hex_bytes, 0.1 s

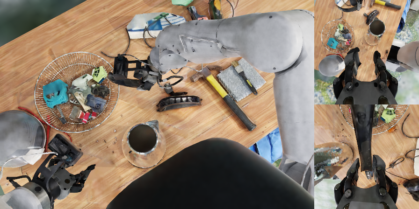R -59 888 332, -44 89 -10, 2 12 99, 37. L -190 724 54, 42 73 54, 79 0 -61, 39. Camera 1089, 0 96 28, 100 0 0

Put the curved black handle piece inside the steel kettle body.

84D79C7748AE88F6E1FFF89D7F385980482080DA30
